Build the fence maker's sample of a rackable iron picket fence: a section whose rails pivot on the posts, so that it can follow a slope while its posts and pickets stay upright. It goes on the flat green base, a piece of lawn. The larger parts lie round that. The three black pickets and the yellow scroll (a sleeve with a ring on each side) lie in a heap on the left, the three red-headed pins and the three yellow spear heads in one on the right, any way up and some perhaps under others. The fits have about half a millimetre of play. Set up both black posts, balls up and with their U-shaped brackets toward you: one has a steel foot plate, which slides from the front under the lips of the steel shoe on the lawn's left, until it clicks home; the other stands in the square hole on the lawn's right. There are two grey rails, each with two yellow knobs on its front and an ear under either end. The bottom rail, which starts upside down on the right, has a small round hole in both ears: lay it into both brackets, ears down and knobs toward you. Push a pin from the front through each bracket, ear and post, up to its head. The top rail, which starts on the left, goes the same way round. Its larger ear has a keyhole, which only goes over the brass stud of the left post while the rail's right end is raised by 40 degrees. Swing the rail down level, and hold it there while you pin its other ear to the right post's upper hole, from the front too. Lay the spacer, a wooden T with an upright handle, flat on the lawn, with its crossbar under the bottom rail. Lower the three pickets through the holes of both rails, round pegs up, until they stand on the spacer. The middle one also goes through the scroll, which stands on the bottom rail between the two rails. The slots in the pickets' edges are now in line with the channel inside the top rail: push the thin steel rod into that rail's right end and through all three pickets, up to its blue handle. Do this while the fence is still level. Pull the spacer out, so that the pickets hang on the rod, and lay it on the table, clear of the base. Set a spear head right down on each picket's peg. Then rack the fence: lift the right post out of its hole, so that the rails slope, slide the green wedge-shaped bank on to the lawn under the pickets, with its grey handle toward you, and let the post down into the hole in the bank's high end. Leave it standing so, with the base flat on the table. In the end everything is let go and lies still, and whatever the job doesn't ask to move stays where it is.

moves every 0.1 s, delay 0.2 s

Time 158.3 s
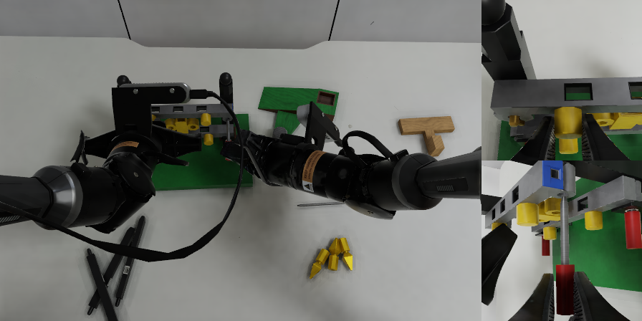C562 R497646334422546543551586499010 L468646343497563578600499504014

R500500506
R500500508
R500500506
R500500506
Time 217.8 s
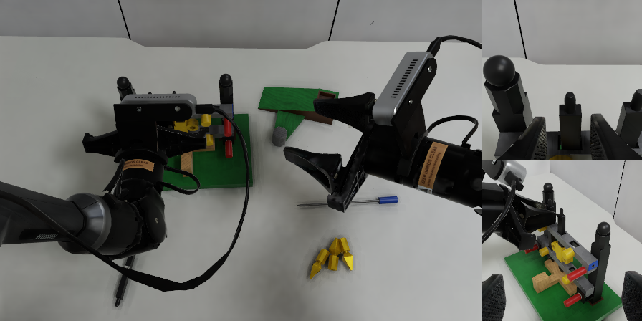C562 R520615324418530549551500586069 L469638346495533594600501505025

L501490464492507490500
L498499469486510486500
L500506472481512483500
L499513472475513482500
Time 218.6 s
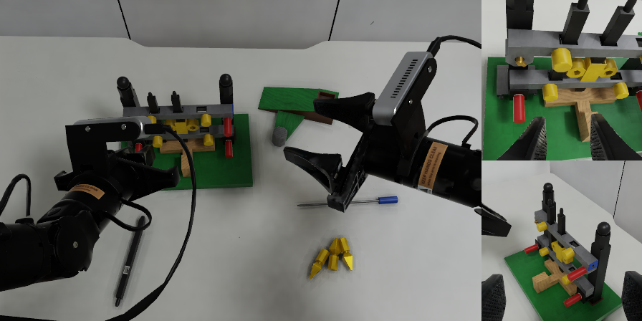C562 R520615324418530549551500586069 L466640326521562576597475494025

L496515465464512505500
L493512468465512514500
L490512471466512521500
L489517473469512526500
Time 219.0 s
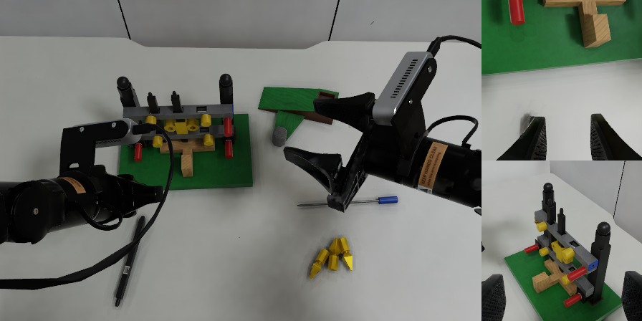C562 R520615324418530549551500586069 L464647314528587540596471494025

L490522475472513529500
L494522483483510520500
L498520492492506511500
L501511499498503503500
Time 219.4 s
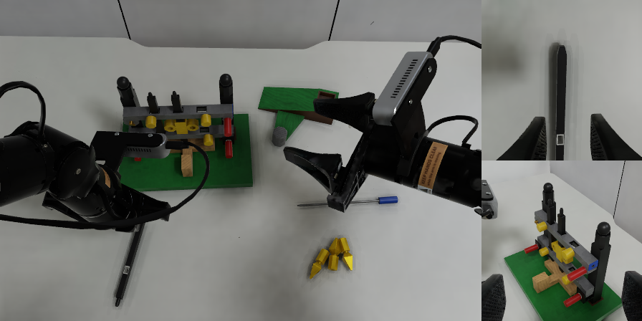C562 R520615324418530549551500586069 L460655306505600504599496487025

L504503502
L505499503
L505498502
L505497502
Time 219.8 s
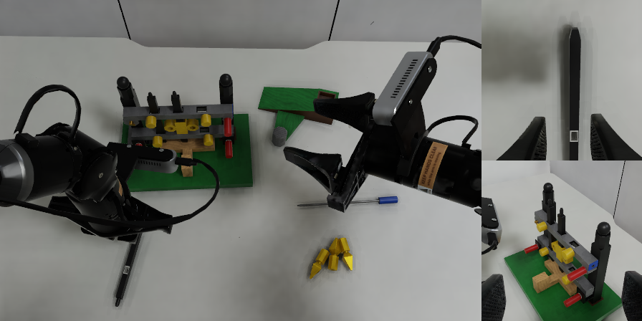C562 R520615324418530549551500586069 L459659304498600499599501485025

L505497502
L504498502
L503498502
L503498502
L502498502
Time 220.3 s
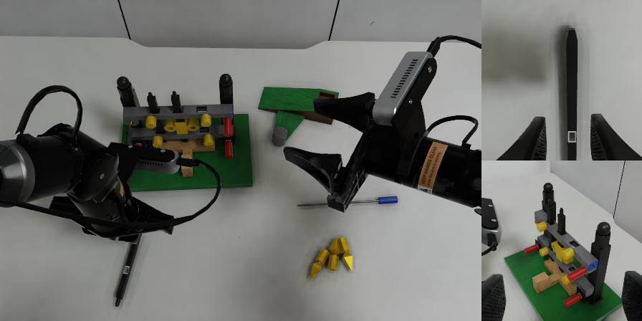C562 R520615324418530549551500586069 L460659304498600499599501484025

L501498502
hold
hold
hold
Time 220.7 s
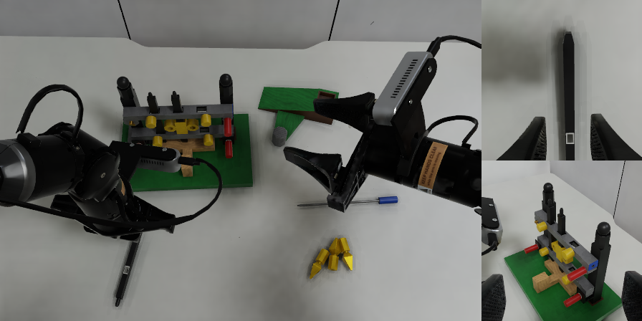C562 R520615324418530549551500586069 L460659305499600500599501483025

hold
L500510500
L501519501
L501522500
L498523496
L497522494
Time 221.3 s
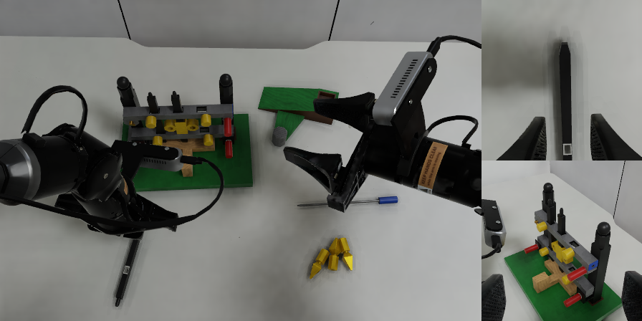C562 R520615324418530549551500586069 L461661306500600501599500483025

L497520494
L497516495
L497514494
L497514494
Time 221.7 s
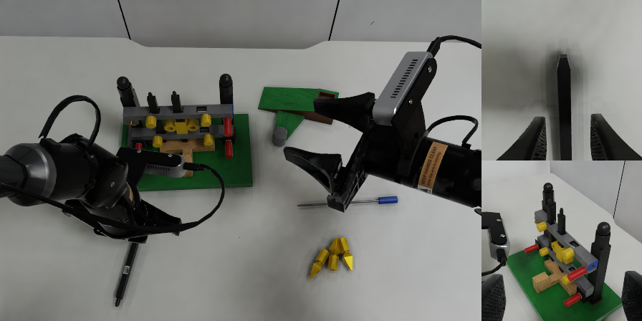C562 R520615324418530549551500586069 L461666307500600502599500483025

L497514493
L497514493
L496513493
L496510493
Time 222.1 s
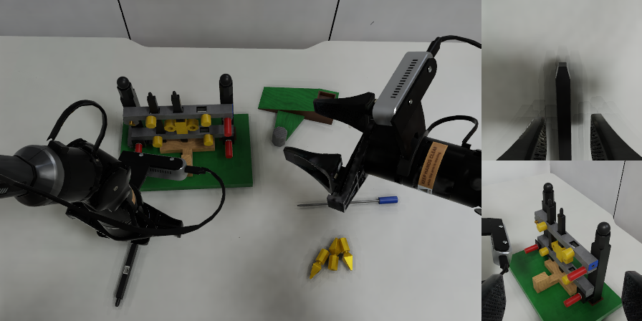C562 R520615324418530549551500586069 L462669307500600502599500483025

L496507493
L496506493
L496505493
L496505493
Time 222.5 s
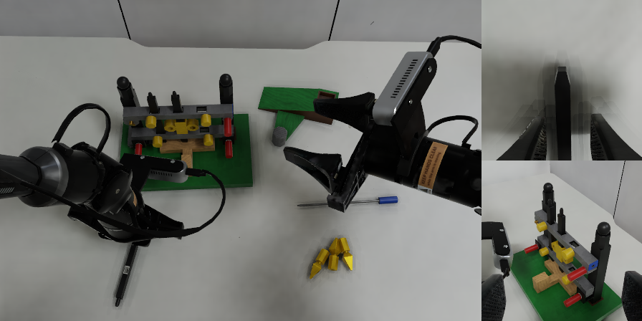C562 R520615324418530549551500586069 L462671307500600502599500483025

L496505493
L497504494
L498503496
L499501498
hold
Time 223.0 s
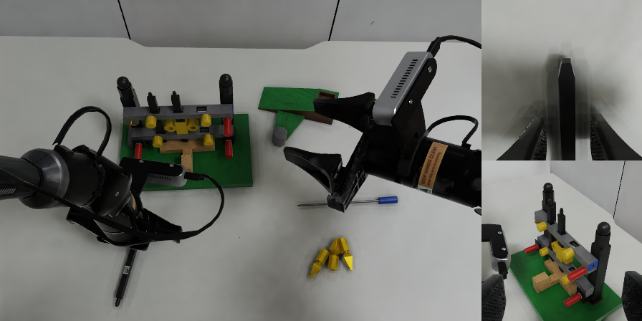C562 R520615324418530549551500586069 L461672305499600500599501483025

hold
hold
L500500500501500500475
L500500500501500500475
L501500501501499499489
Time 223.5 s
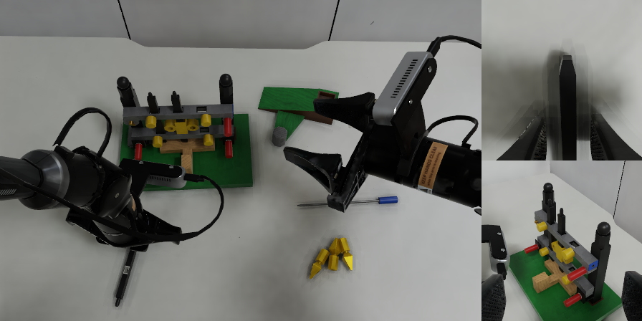C562 R520615324418530549551500586069 L461672305499600500599501483018

L500500501501499499494
L500500501501500500494
L500500501500500500494
hold
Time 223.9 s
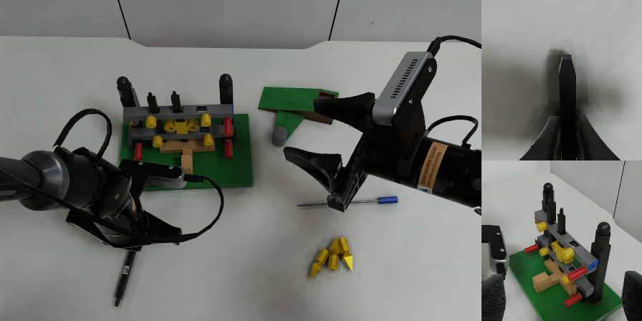C562 R520615324418530549551500586069 L461672305499600500599501483008

hold
R495507496489505505494
R490513492479510510494
R487519490471514514489
R488523489468515514492
R488523489467516514489
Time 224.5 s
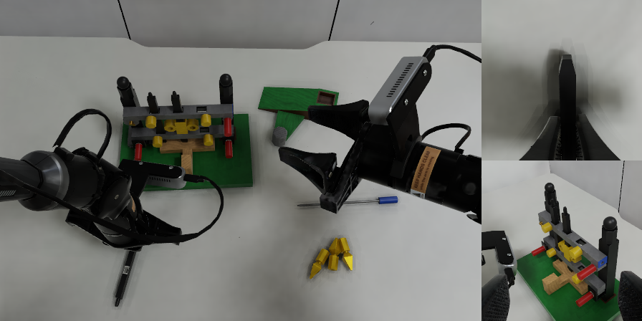C562 R517617322419531549555514582063 L461672305499600500599501483008

R488524488467516514492
R488526488466516513489
R488527488465516512492
R488529488465517511488
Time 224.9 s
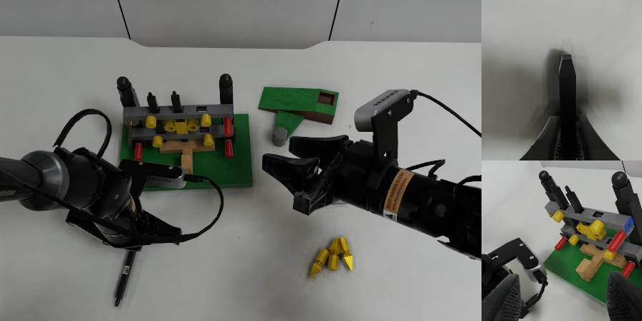C562 R512622319421535551562550561049 L461672305499600500599501483008

R488530487465517510491
R491526489472514508493
R495522491478511505500
R499515494487507502500
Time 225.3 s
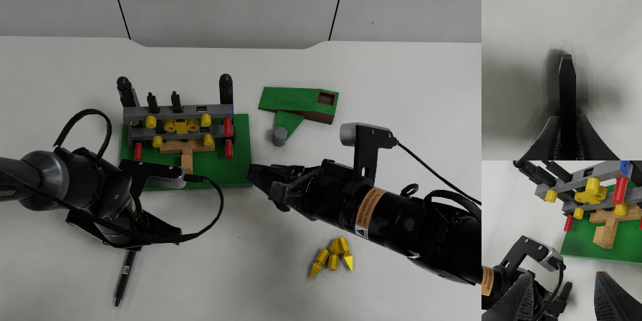C562 R507629316425543551561575527035 L461672305499600500599501483008

R501511495493503500500
R502509496496501498500 L500491500
R501508496497500498500 L500483500
R501508496498500498500 L502474500500495498493
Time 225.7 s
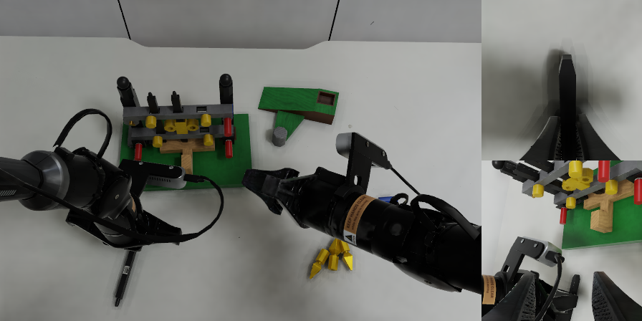C562 R506631315427546551558581511033 L461672305499600500599501483008

R501508496 L504468500500490496493
R501507497 L507473500499483494493
R502505498 L508481500498477493493
R501502499 L511486501497471491493
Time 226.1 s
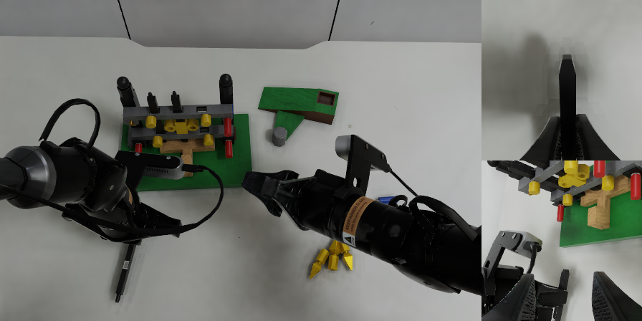C562 R506633314427547550559580510033 L462665306502600501599498490008

L513487502496467489493
L515487503495465488493
L515487503495465487493
L516486503494465487493
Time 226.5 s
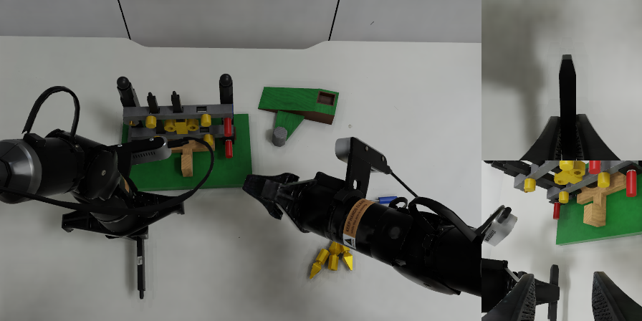C562 R507633314427548550559580510033 L465662306511599499598490519008

L516486503494465487493
L516486503493465487493
L516487504492465488494
L515487504491465488493
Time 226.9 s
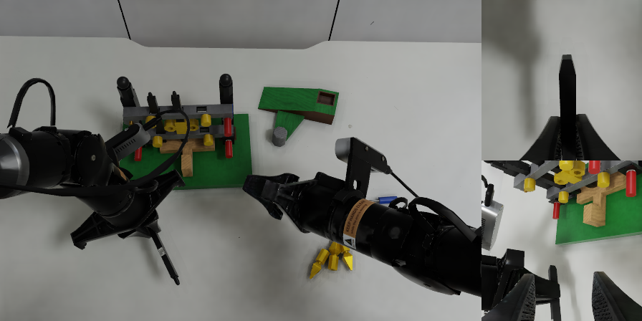C562 R507633314428548550560580510033 L470659308525597499578480559008

L515487503490465487493
L515487504490465487493
L515487503489465487493
L515488502488466487493
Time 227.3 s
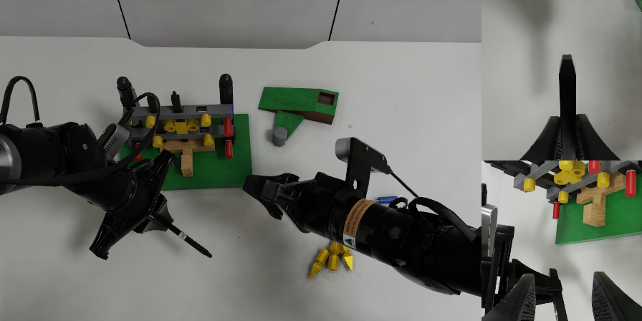C562 R507633314428548550560580510033 L474656310536593501552480583008

L515488502487466487493
L515488502486467487493
L514487502486467487493
L514487502485467487493
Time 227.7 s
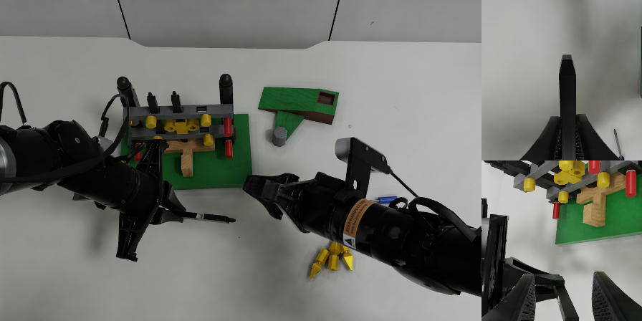C562 R507633314428548550560580510033 L479654312547588504515487598008

L515487502484468487493
L512489501487474489493
L509491499490480491493
L506493497494489494493
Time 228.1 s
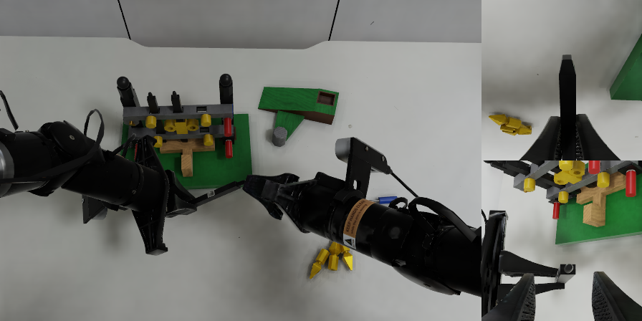C562 R507633314428548550560580510033 L483651314555583510478503598008

L504495496497495497493
L502495495498498498493
L502496495
L502496495
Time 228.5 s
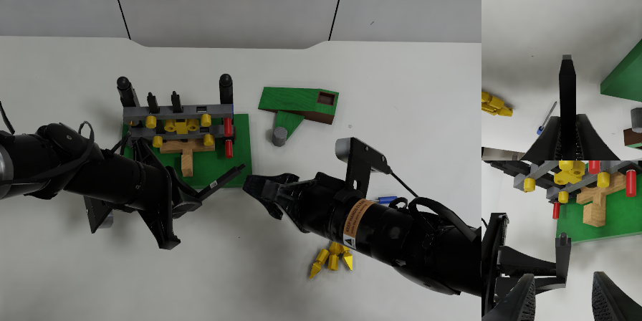C562 R507633314428548550560580510033 L484650315558580512466510594008

L502496495
L502497495
L501498496
L501499497
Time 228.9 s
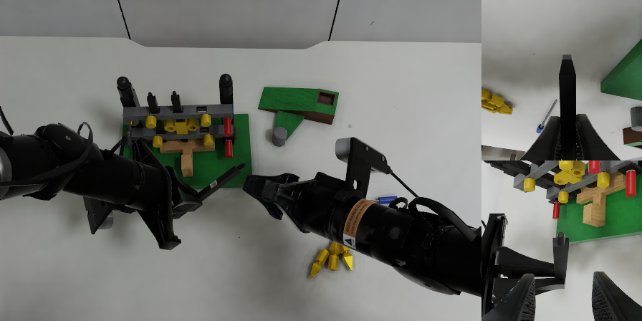C562 R507633314428548550560580510033 L484650314558580513466510593008

L501499498
hold
hold
hold
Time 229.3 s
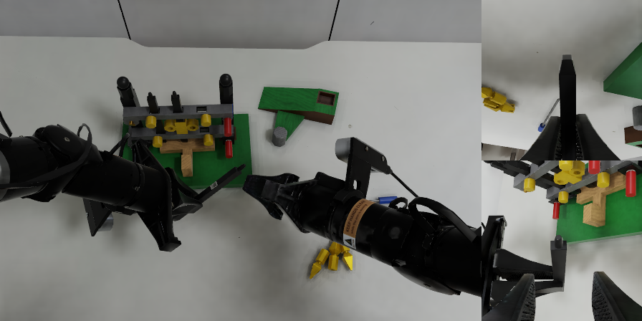C562 R507633314428548550560580510033 L484649314559580512465511593008

hold
R491504506
R484507511
R482505512
R482501513
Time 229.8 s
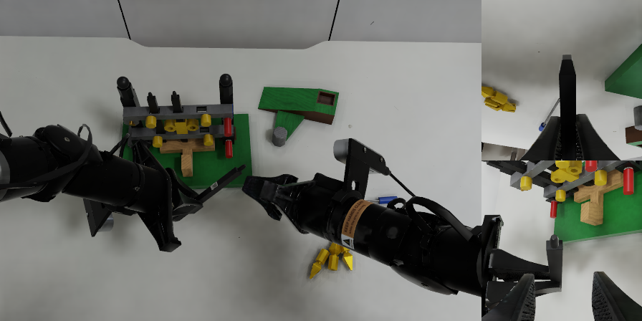C562 R505636314428550549561579508033 L484649313559580512466511593008

R482498512502499503500
R483497511502499503500
R486496510502499503500
R487495509502500503500
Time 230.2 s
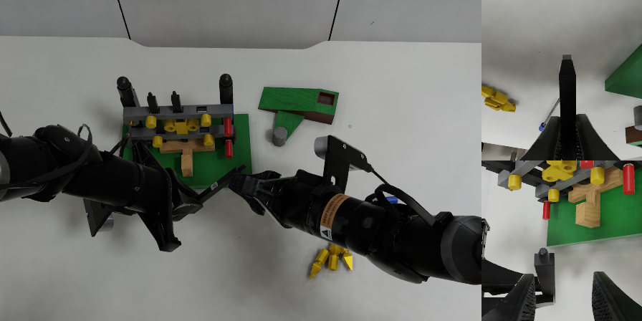C562 R501639317429551548562578508033 L484649314559580512465511593008

R488494510503500504500
R488494511503500504500 L501500498
R488494512503500504500 L502500497
R489493511503501503500 L503499496500503500494
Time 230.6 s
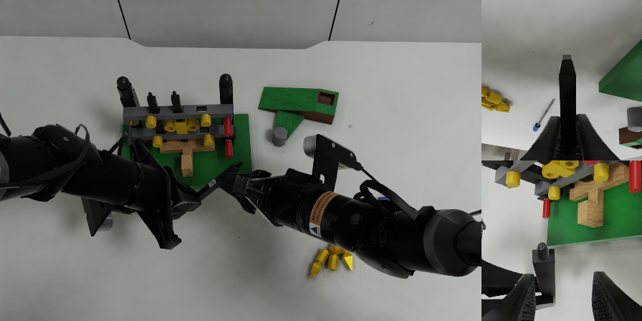C562 R499641318428551547561578508033 L483650315558580514463511592007

R491492510503501503500 L504499495500503500494
R493490510503501504500 L504499494500503499494
R494490510502501504500 L504499494500504499494
R495489510502501504500 L504499494500504499494
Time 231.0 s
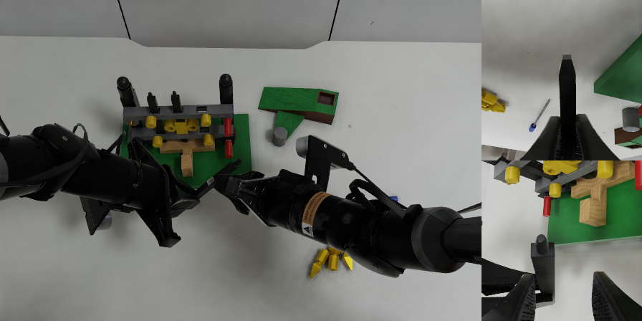C562 R497642318428551547562578509033 L483650315558580515462510592007

R495489510502501504500 L504499494499503499494
R495489510502501504500 L504500493499503500494
R495489510502501504500 L504500493499503499494
R495490510502501504500 L504499493499503499494
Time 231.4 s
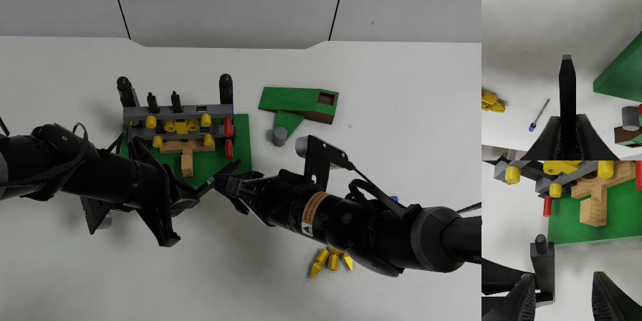C562 R497642318428551547562578509033 L483650315558580515462510592007

R495490509502501503500 L504499493499504499494
R496490508502501503500 L504500493499504500494
R496490508502501503500 L504500493499504500494
R499495504501501501500 L504499493499504499494
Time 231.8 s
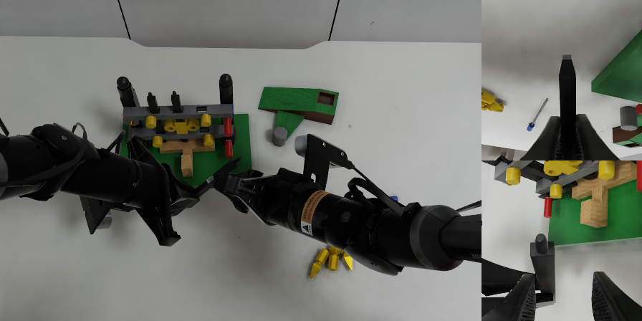C562 R497642319428551547562578509033 L483649316558580515461510592007

R502501499500500500500 L505499493499504499494
R509495494 L504499493499504499494
R516490490 L504500493499504500494
R516490491 L503500494500503500494
R516488494
R515487496 L496501504
R514489495 L495502505
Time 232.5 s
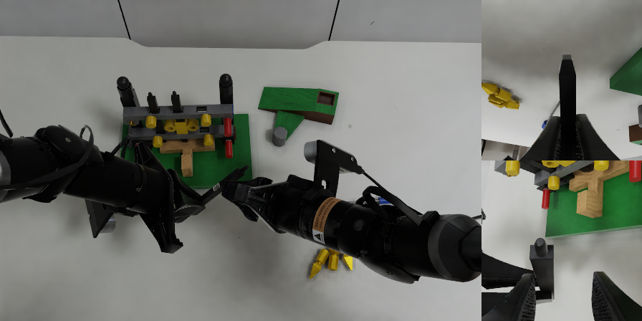C562 R500641315428552546562578510033 L485649313560579511467512593007

R511492493 L495502505500497501493
R510494492 L496502506500496501493
R508496493 L496501506500496501493
R507497493500500498500 L496501506500497501493
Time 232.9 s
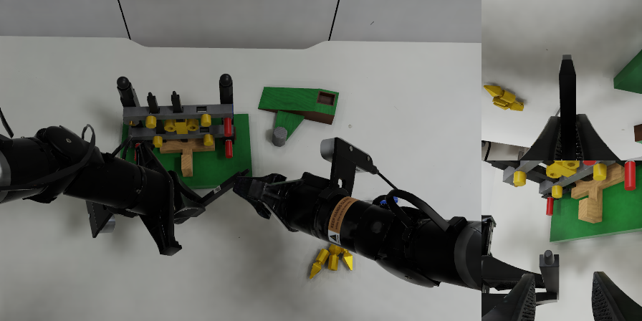C562 R504637315428550548561579508033 L485649312560579510469512594008

R507497492 L497501505
R509496492 L498501504
R507497493 L499500503
R504499494 L500500502
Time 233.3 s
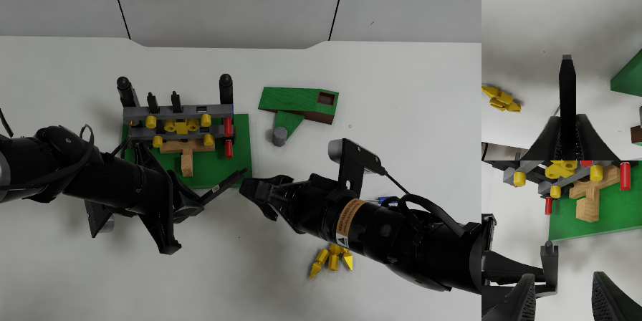C562 R506636314429551548562578508033 L485649313559580511467511594008

R503500496
R503500497
R502500497
R502500496
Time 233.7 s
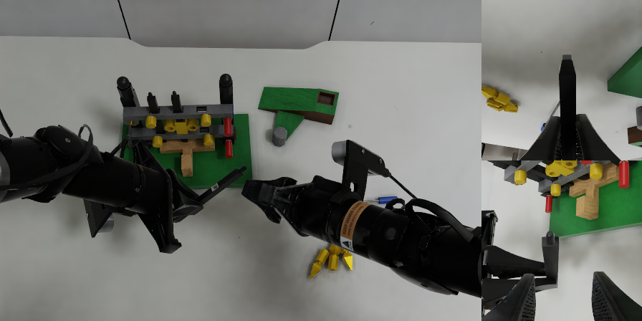C562 R506635313429551548562578508033 L484649313559580512466511593008

R502500497
R501500498
hold
hold
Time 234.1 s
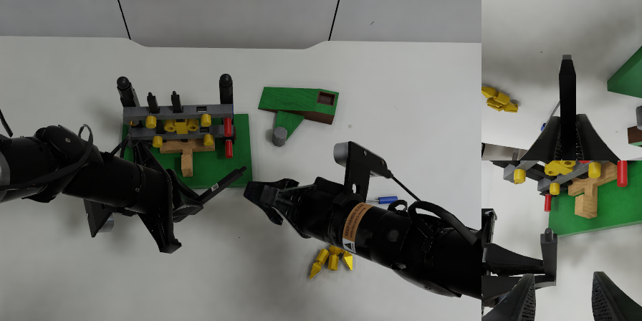C562 R507635312429551548562578508033 L484649313559580512466511593008

hold
hold
R498500502500500501514
R495500504500500502514
R493499506501500502508
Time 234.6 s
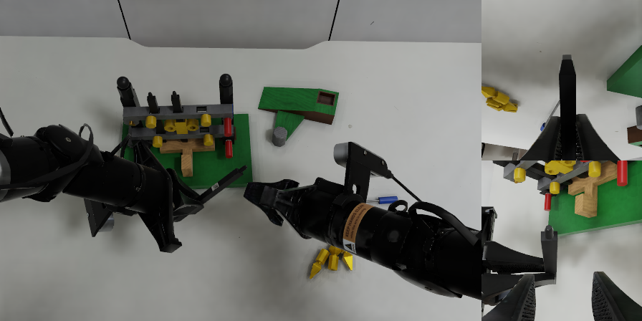C562 R507635312429551548562578509036 L485649313559580512466511593008

R491499507
R490498509502500503500
R489496511502501504500
R490496509502501503500
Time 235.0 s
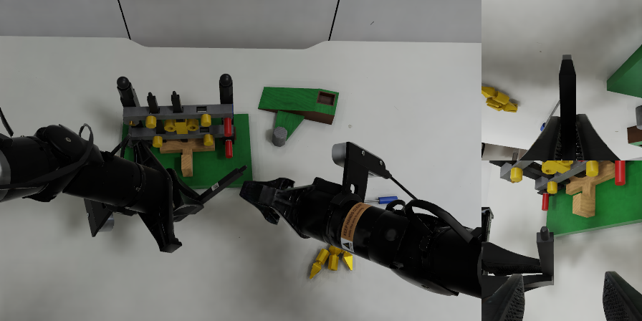C562 R507636313429552548562578508046 L485649313559580512466511593008

R489497508502500503506
R489498508502500503506
R488498509502500503500
R488498510503500503500
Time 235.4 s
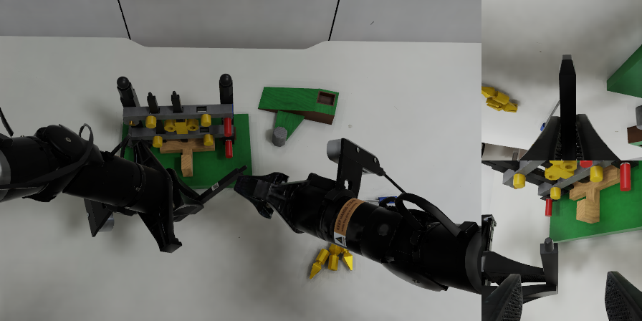C562 R505636315429551549561579507050 L485649313559580512466511593008

R490497508503500502500
R490498508
R489499508
R489500508
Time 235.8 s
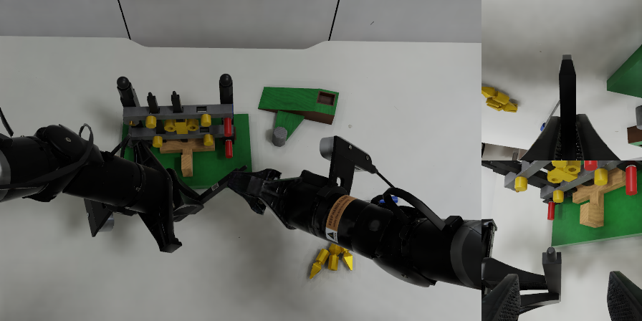C562 R503637316428549549560579508051 L485649313559580512466511593008

R490499507
R490499507
R490499508
R489500508
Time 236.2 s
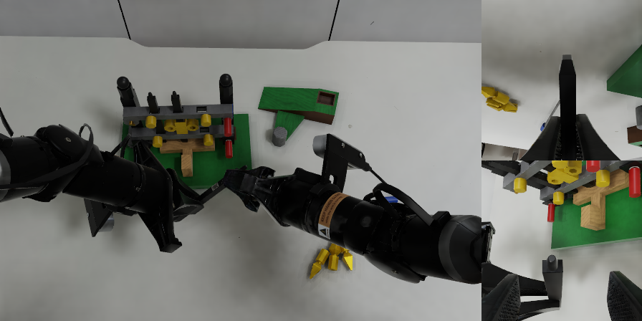C562 R501638317428550549560579508051 L485649313559580512466511593008

R490499507
R490499507
R489499508
R489500508
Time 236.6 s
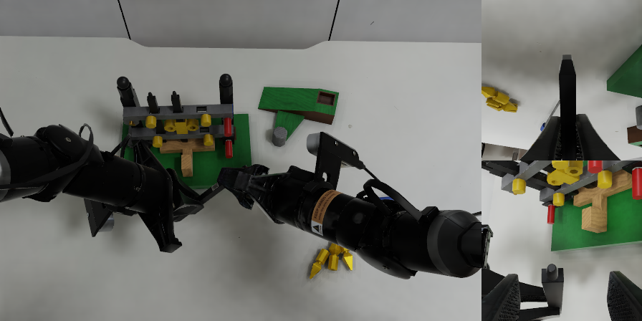C562 R499639319428550549560579508051 L485649313559580512466511593008

R490499507
R493498505
R494497504
R495497504
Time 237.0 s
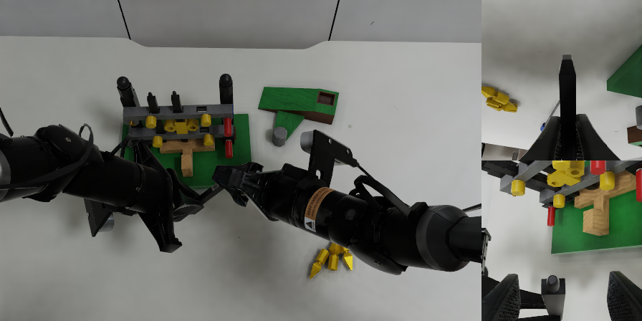C562 R498640320428550549560579508051 L485649313559580512466511593008

R495497504
R495497504
R496498503
R497498502
hold
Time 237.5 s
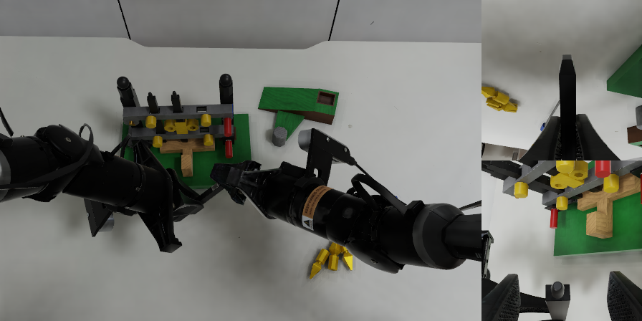C562 R497640321428548550560580509051 L485649313559580512466511593008

hold
hold
hold
R500501500500500500460
R500501500500500500460
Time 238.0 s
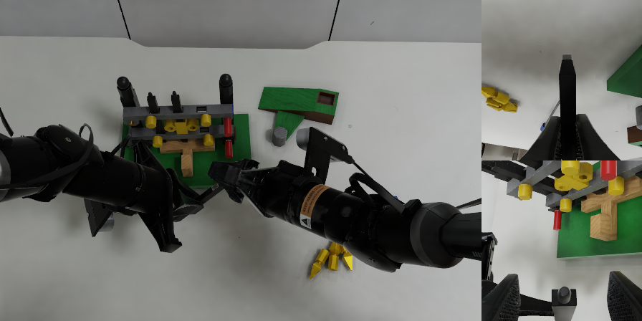C562 R496639321428548550559580509051 L485649313559580512466511593008

R500500500500500500462
R500500499500500500481
R501501500499500500489
R501501500499500500490
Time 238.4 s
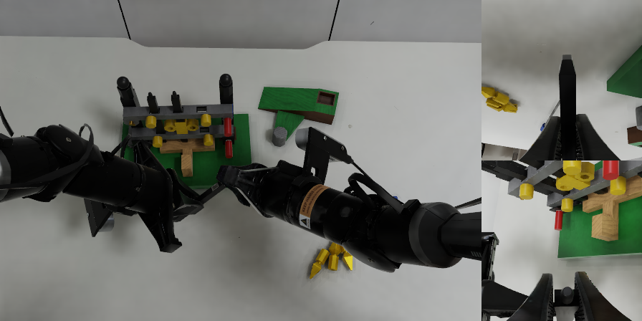C562 R496639321427547550559580510011 L485649313559580512466511593008

R501501500499500500490
hold
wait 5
L500500500501500500514
L500500500501500500508
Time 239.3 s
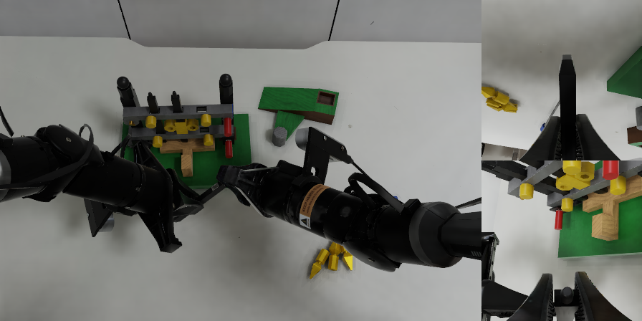C562 R496639321427547550559580510011 L485649313559580512466511593008

L500500500501500500518
L500500499500500500512
L500500499500500500512
L500500499500500500507
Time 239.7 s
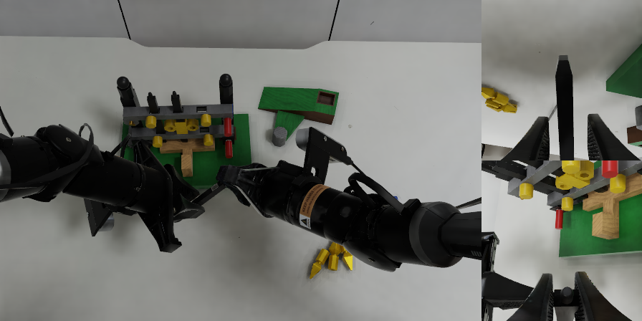C562 R496639321427547549558581508011 L484649313559580512466511594024

L493492498
L487484497
L483479494
L481479491
